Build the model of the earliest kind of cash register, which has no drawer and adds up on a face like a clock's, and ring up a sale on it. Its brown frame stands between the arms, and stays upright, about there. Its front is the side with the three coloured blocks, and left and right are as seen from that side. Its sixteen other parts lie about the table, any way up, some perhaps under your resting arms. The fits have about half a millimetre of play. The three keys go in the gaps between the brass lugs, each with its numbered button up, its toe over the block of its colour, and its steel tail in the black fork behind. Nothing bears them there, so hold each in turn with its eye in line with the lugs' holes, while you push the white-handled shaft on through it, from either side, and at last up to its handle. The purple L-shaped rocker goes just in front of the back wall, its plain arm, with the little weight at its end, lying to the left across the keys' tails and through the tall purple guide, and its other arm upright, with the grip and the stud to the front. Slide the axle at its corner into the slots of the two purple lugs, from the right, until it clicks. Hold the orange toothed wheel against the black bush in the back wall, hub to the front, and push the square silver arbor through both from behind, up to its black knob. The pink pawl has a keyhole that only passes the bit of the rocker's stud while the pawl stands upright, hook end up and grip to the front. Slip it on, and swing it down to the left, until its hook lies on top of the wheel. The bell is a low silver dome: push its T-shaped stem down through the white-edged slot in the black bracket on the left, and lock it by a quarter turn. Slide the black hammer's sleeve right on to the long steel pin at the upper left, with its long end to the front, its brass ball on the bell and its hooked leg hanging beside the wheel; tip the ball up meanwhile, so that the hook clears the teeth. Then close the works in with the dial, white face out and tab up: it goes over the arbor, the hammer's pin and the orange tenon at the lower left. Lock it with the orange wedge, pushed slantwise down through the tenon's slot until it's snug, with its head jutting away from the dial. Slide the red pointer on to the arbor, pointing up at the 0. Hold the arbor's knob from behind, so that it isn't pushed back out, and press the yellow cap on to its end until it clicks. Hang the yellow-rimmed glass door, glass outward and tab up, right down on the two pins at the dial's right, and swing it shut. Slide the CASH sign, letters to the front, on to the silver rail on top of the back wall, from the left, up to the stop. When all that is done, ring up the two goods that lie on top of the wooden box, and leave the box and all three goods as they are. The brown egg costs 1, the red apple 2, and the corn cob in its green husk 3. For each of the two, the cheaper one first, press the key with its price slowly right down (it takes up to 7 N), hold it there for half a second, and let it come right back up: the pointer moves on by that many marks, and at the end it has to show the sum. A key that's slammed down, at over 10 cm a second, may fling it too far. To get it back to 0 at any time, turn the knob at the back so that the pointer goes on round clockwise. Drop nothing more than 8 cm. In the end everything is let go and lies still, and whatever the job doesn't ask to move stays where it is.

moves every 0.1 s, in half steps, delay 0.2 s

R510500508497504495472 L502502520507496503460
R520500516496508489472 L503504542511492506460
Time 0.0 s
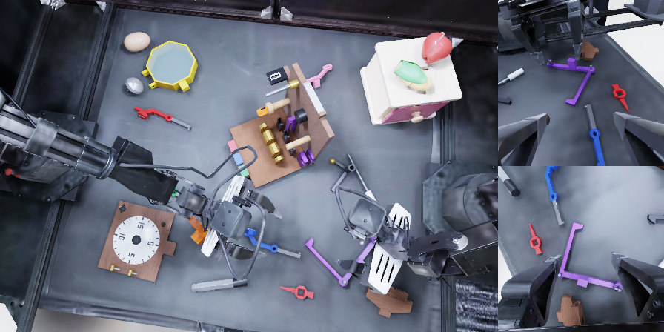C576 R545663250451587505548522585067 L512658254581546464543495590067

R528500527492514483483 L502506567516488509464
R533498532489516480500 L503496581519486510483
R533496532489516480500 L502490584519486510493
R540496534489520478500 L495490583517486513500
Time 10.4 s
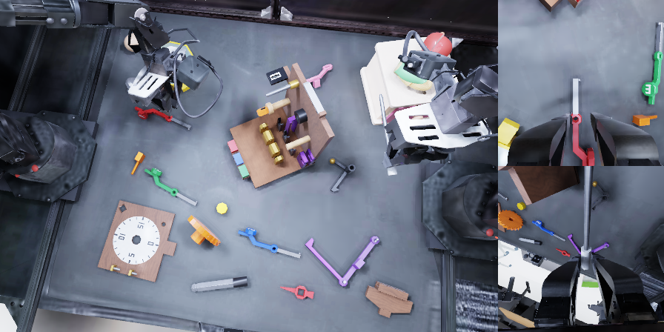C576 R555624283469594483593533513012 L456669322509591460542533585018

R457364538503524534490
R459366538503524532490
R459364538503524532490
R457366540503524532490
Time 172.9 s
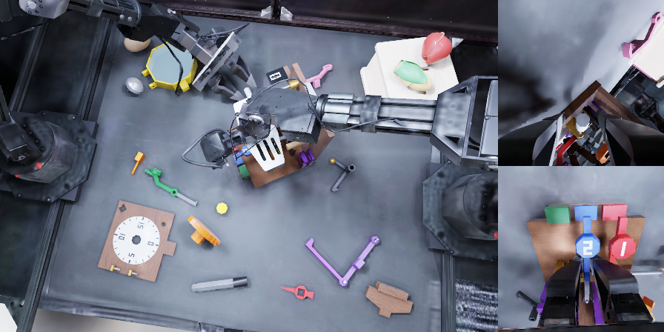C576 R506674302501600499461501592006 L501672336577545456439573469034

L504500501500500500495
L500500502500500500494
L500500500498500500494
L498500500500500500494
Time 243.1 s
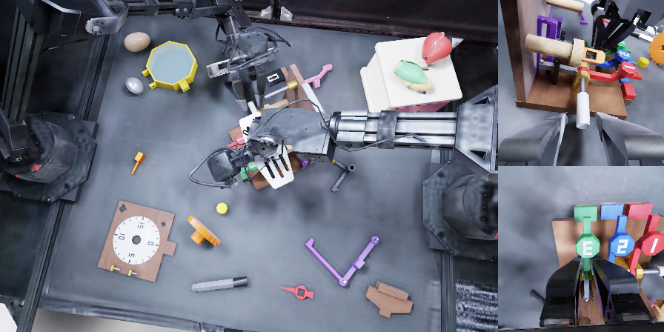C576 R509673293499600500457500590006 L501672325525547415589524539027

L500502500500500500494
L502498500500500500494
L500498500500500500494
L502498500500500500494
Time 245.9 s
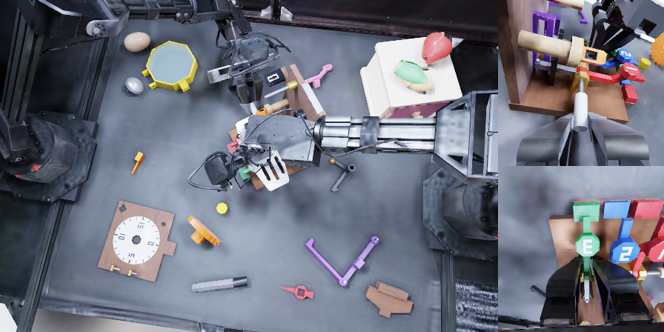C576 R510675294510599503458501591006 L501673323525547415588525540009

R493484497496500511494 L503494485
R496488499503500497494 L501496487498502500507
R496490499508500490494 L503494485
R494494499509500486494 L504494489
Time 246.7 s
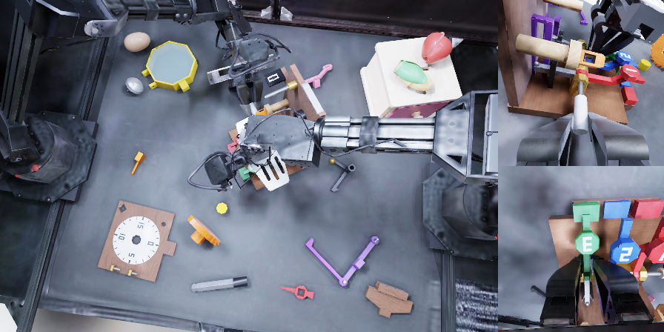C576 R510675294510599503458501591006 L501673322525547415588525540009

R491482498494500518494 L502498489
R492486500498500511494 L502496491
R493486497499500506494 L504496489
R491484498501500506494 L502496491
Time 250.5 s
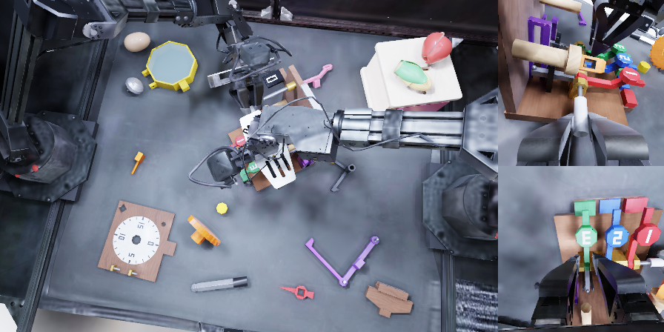C576 R510669293501600500457501591016 L501673320525547415588526540009

R493480504 L512500471
R493484504 L515500466
R495486503 L512500471
R495488503 L508500480
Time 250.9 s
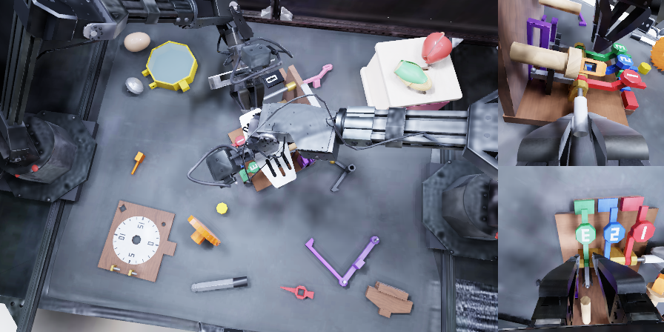C576 R510667293501600500457501591016 L502673318525547415588525540009

R497488503 L505500487
R495490503 L505500487
R498494502 L503500487
L506500489
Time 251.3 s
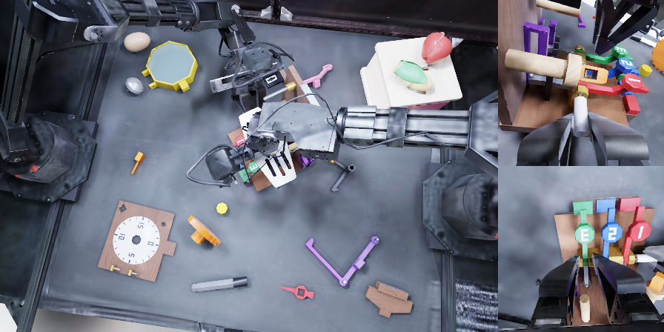C576 R509666293500600500457500591016 L503673317525547415588525539009

L504500489
L503500493
L503500495
hold
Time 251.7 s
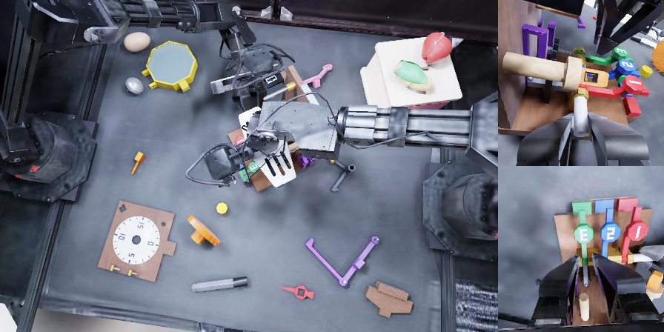C576 R509665293500600500457500590016 L503673316524547415589525539009

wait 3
L502500498498500500520
L502500498498500500520
L495508505502502502512
L496516519505498503500
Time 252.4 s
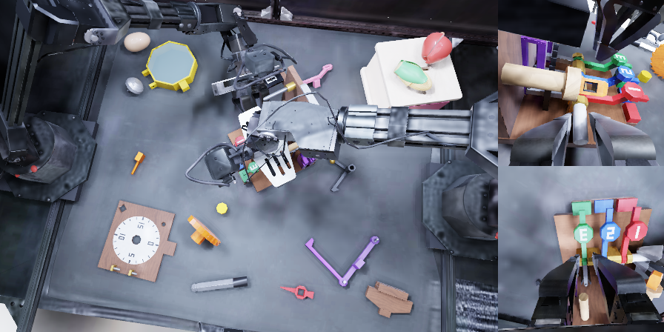C576 R509665293500600500457500590016 L504671314524544414589525538021

L496516517505498503500
L496516517505498503500
L496516517505498503500
L496516517505498503500
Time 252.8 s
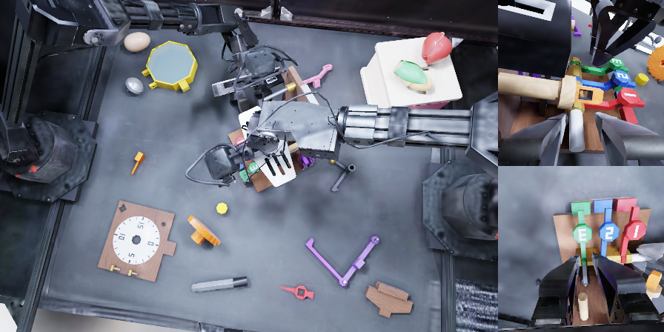C576 R509665293500600500457500590016 L504670313524544413590525537027

L492516518
L494512518
L495510515
L495510513
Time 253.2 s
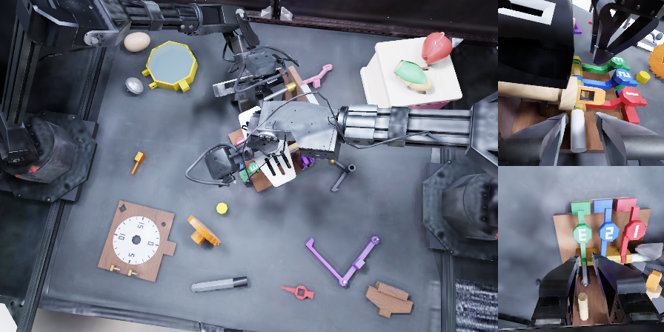C576 R509665293500600500457500590016 L504671313523546414590524537027

L496510511
L497506507
hold
hold
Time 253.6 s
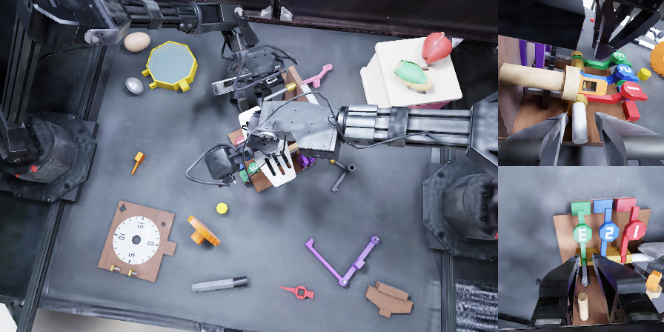C576 R509665293500600500457500590016 L504672315523546414589525538027

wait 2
R506496489502504502500 L496494509
R509490477505506505500 L494488520
R521482457510512510500 L491480533
R532480432515516513500 L485476542
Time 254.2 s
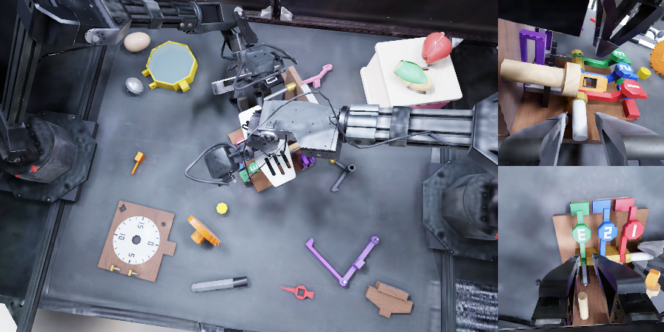C576 R509664293498600501459499591016 L503672315523546414589525538027

R529484434513510512500 L490476537
R529484436515510511500 L481474525506494501500
R535484435514516509500 L473470510511492502500
R532486438514514509500 L474466504513494501500
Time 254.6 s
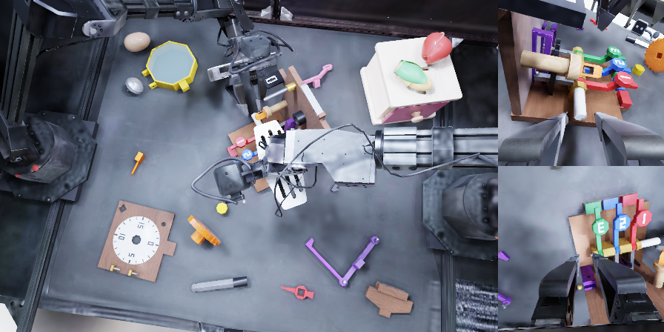C576 R512659284490599509470488595016 L501670322524546414589526538027

R535490433516512507528 L461460500519490502500
R539490432518516508528 L448456495524484505500
R536496441515514505516 L451458492521486504500
R539496442516514509500 L445458491524484505500
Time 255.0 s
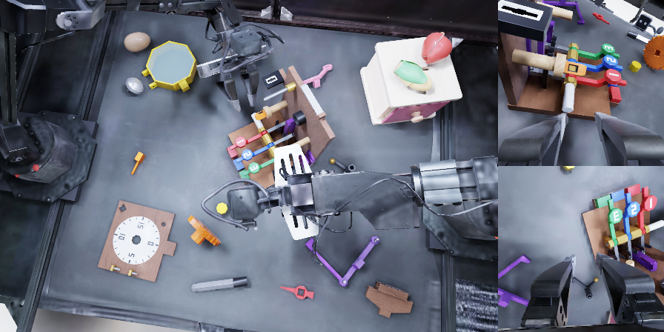C576 R517655274484597519483479596034 L496665323527554420586524545027

R543498446517520513500 L436456489526482507500
R537504455514514509500 L449462491524486505500
R538506457511512514500 L445464491524486505500
R541510462512516518500 L436464487526484507500
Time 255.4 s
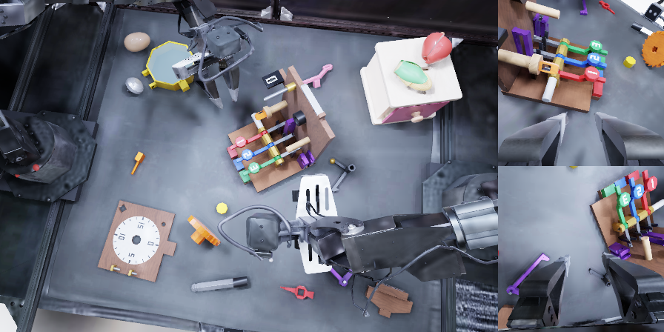C576 R522652264479594528498471596043 L487658322532566432580519557027

R534510468509512514500 L449470491522486506500
R536514468508510517500 L446468489522486506500
R541522471505514522500 L437468485526484509500
R533520474504510518500 L450472484522488506500
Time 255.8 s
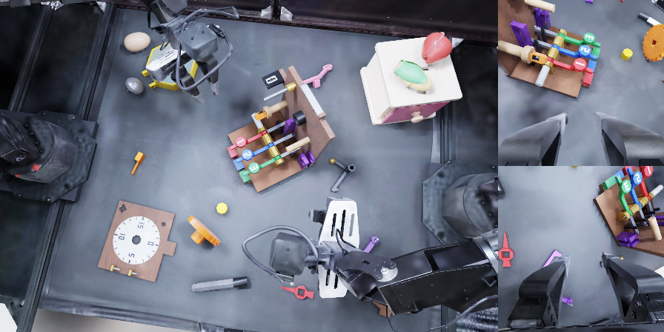C576 R527651257471589534512468594043 L478651322536576445573513567027

R537526474504508518500 L447474483524490507500
R542532477502514520500 L438472487524486509500
R537530482501510516500 L448478489520488508500
R539532479503510516500 L446478487522488507500
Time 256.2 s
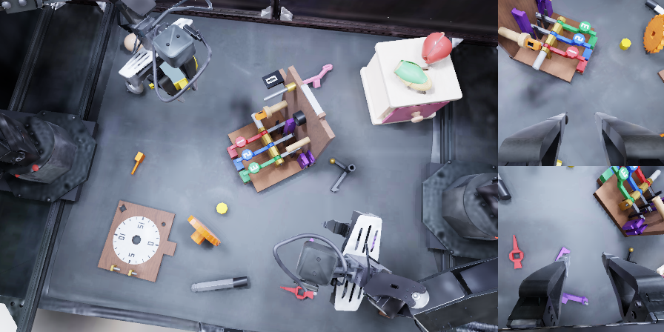C576 R533652253463585537527472592043 L469645321537584460566506575027

R542534479504514520500 L438474489526484509500
R539532479505510515500 L451480490522490507500
R540532479505508515500 L448478489522490507500
R545536482504514520500 L439476493525484511500
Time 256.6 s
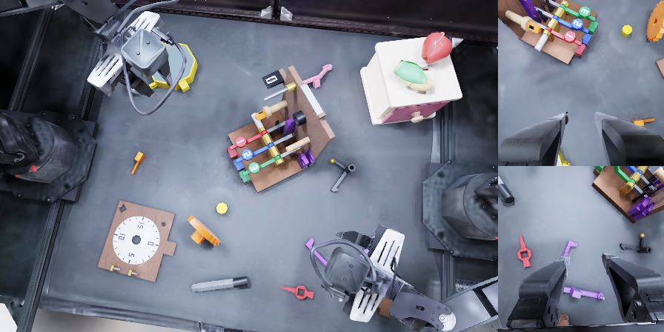C576 R538655248455581539540479589043 L459638319537590477558497581027

R538534486507510515500 L451482490521490510500
R542536485508512517500 L459488492518492508500
R547540482509518521500 L464492495516492509500
R556542476507520525500 L477498497510496506500
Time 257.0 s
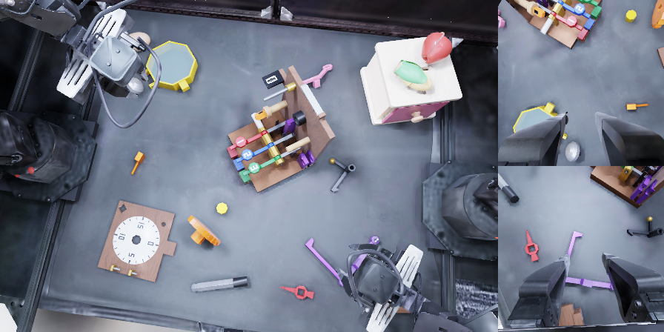C576 R544658244449576541552489585043 L451632318535593492551488585027

R555540478509516523500 L489506496505500505500
R540532487510510516500 L496514501
R532526495511508514500 L500514500
R528524498511508514500 L500516500
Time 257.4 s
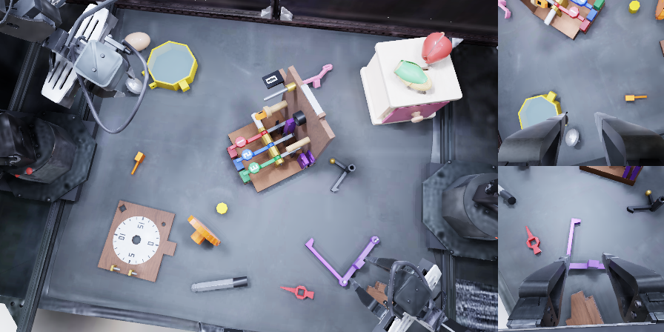C576 R552663238445569547564500577043 L447629318534594498549484586027

R530524498511508512500 L502516498
R524520497510506510500 L502512498
R520518500510504508500 L502508498
R513514501509500504500 L500504500
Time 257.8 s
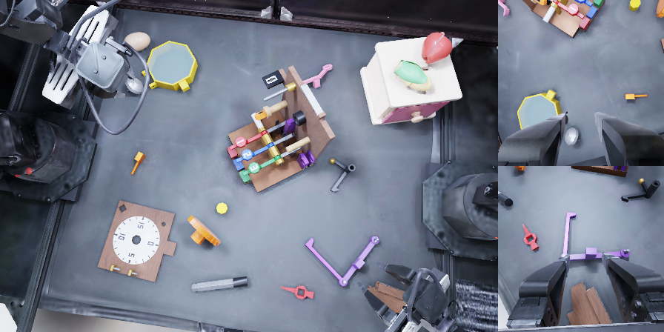C576 R556665237443564551570505572043 L446630318533594499549484586027

R512512499509500504500
R512512499508502507500
R514512499508502507500
R514512499508502507500
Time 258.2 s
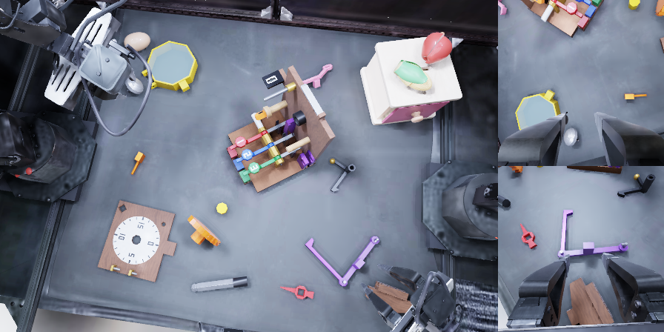C576 R558666236442562553572507569043 L447631318532595498549485586027

R513512501510502506500
R509510502509500504500
R505508505509498502500
R503506505508496500500
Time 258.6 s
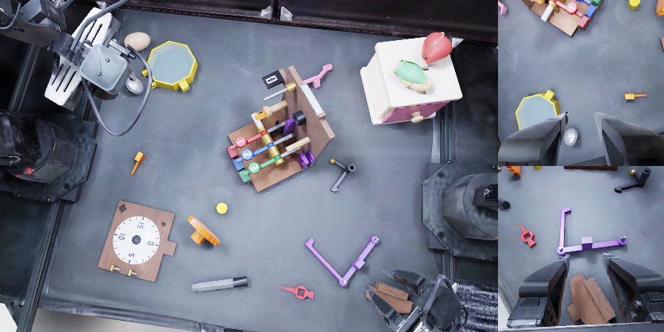C576 R560667235442560555574510567043 L447631318532595498549485586027

R503506505508496500500
R503506505508498500500
R503506505508498500500
R503504503506496501500
R501502504
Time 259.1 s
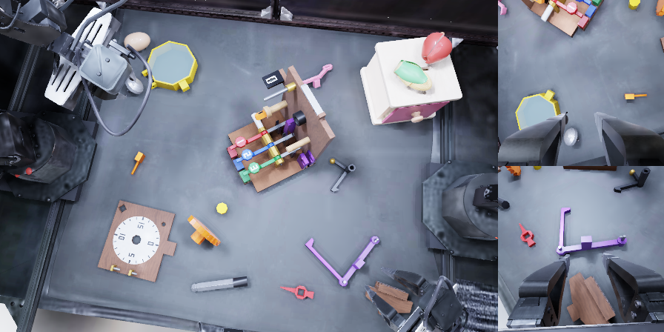C576 R560668235442559556574510567043 L447631318532595498549485586027

R501502506
R502502508
R501502506
R501500504
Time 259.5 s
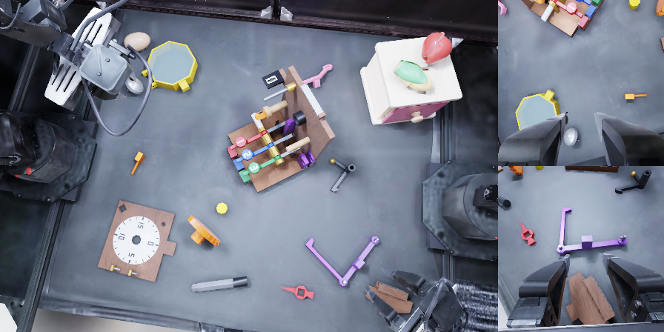C576 R560668234441558555573509568043 L447631318532595498549485586027

hold
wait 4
R495504505
R492510510
R483518518
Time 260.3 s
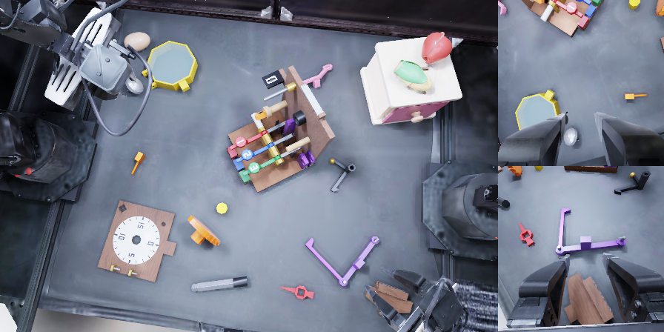C576 R560668235440558556572509568043 L447631318532595498549485586027

R478520523
R480518523
R483516518
R485514517502502500500
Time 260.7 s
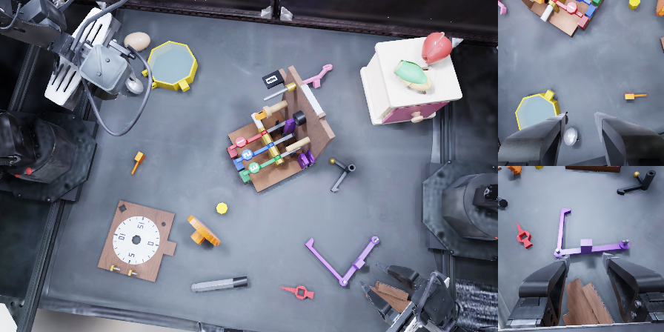C576 R558670237440558555572509569043 L447631318532595498549485586027

R487514517
R489510515
R490510512
R490510512
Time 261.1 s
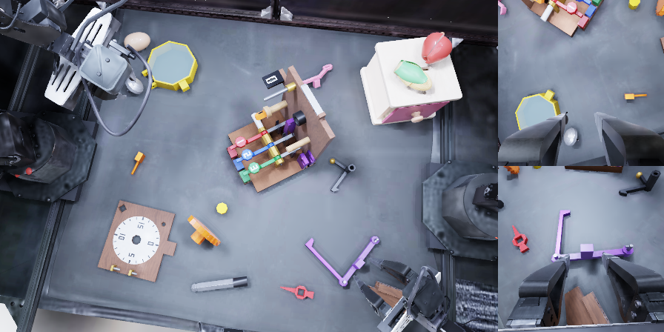C576 R556672239440557555571508570043 L447631318532595498549485586027

R489510515
R489510515
R493508514
R495506507
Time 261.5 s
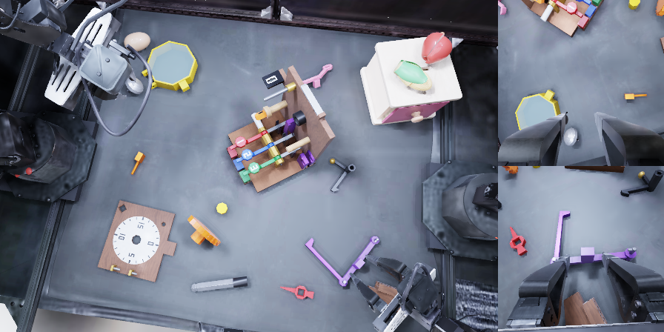C576 R555674240440557555571508570043 L447631318532595498549485586027

R497504507
R499504506
R499502504
R497502507
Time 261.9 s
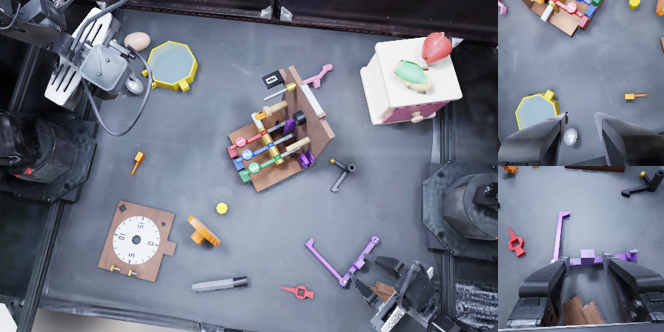C576 R554674241440557555571508570043 L447631318532595498549485586027

R499502504498504500464
R501502504500502500464
R500502500500500500478
R500500502500500500490
R500500502500500500490
